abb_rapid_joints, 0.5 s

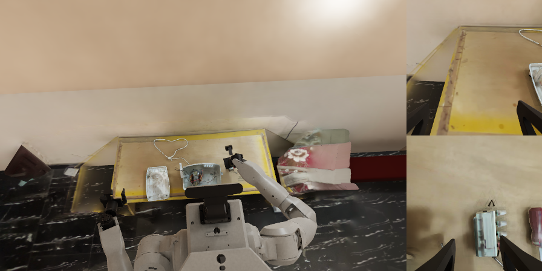R joints -18 -38 41 101 -88 -54 -51, 554 -164 75, 38 12 -92, 18 -98 -5, 45. L joints -35 18 33 -112 22 20 21, 403 527 156, 92 2 -40, 1 -100 -2, 89. Camera -85 38 1514, 51 -3 -86, -9 -100 -2
T_ROB_R: MoveAbsJ [-17.8,-38.0,40.6,101.1,-87.9,-53.9,-51.1], vmax, fine, tool0;
T_ROB_R: g_MoveTo 44.9;
T_ROB_L: MoveAbsJ [-34.6,17.7,32.7,-112.2,21.9,20.3,21.5], vmax, fine, tool0;
T_ROB_L: g_MoveTo 89.3;

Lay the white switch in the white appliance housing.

T_ROB_R: MoveAbsJ [-18.8,-38.8,41.3,100.3,-88.5,-54.0,-51.7], vmax, fine, tool0;
T_ROB_R: g_MoveTo 44.2;
T_ROB_L: MoveAbsJ [-34.9,17.8,32.7,-112.0,22.2,20.0,21.7], vmax, fine, tool0;
